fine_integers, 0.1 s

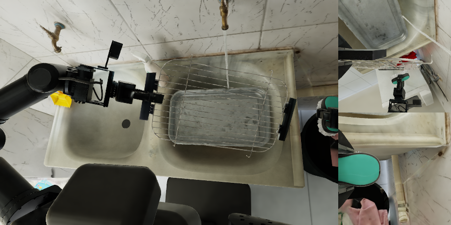R 360 -485 116, 41 -4 -91, -8 -100 0, 49. L 354 26 317, 0 -79 -62, -43 -55 71, 14. Camera 145 -196 867, 27 30 -91, 8 -95 -29
35967,-48527,11615,30502,-1270,6595,4939,35368,2622,31713,21893,-4986,2387,1415

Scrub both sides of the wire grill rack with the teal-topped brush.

35805,-48556,11545,30484,-1271,6527,144,36274,2557,34976,21958,-6095,3056,0
